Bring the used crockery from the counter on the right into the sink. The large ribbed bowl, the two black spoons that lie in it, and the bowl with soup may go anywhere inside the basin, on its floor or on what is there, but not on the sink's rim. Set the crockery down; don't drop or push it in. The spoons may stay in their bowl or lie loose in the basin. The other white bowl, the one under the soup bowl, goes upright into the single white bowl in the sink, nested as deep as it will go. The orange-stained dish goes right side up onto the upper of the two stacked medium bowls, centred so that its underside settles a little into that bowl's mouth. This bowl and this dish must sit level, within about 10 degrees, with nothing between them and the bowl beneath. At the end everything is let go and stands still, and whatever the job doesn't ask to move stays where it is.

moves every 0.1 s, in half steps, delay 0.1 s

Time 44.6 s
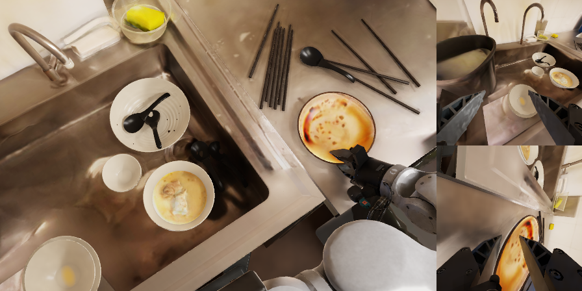C572 R565734322448564556456424547030e617631241 L389697234487560579599500516079e457654134

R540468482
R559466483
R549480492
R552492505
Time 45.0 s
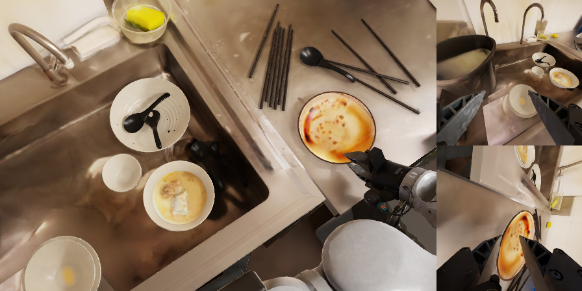C572 R572728319447564555456423547030e614626236 L389697234487560579599500516079e457654134

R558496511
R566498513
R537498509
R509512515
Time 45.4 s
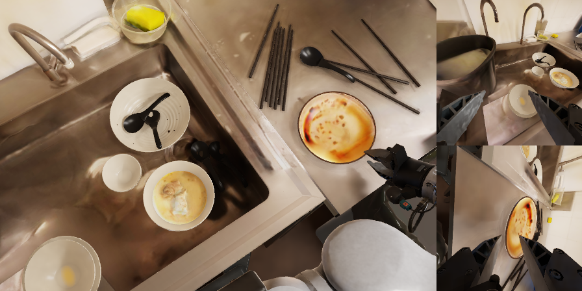C572 R583727321448565556456424547030e614626235 L389697234487560579599500516079e457654134

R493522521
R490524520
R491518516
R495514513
